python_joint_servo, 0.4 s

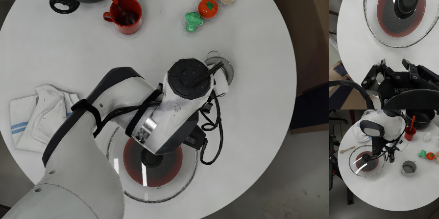R joints -13 31 -6 -108 2 142 -15, 609 -209 118, 2 -3 -100, 8 100 -2, 61. Camera 478 -192 979, 12 3 -99, 30 -95 1
arm.servo_j([-0.224, 0.539, -0.113, -1.892, 0.040, 2.477, -0.266])
arm.gripper.move(0.061)

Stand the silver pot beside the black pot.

arm.servo_j([-0.213, 0.746, -0.117, -1.539, 0.037, 2.306, -0.222])
arm.gripper.move(0.060)
